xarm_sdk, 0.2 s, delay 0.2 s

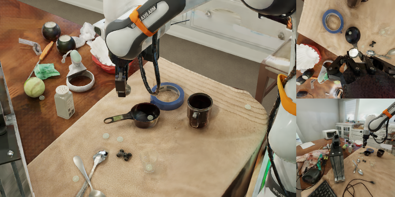R 516 -138 126, 2 1 -100, -34 94 0, 44. Camera 38 814 1084, 28 -67 -68, -92 -38 0
arm.set_servo_cartesian([515.7, -138.1, 126.4, -180.0, 1.1, -160.0])
arm.set_gripper_position(420)

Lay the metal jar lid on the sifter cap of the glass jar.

arm.set_servo_cartesian([648.7, -111.5, 134.4, -180.1, -0.4, -161.5])
arm.set_gripper_position(29)
